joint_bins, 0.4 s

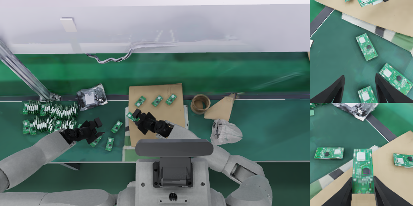R joints -19 -27 62 104 -30 -38 -5, 449 149 68, 43 66 -62, 85 -53 2, 31. L joints 34 86 -80 -113 44 6 14, 389 336 78, 40 -52 -76, -84 -54 -7, 47. Camera 32 43 1345, 37 1 -93, 1 -100 0

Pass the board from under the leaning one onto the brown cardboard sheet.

158 134 113 137 127 128 84 50 116 143 117 116 157 116 83 136
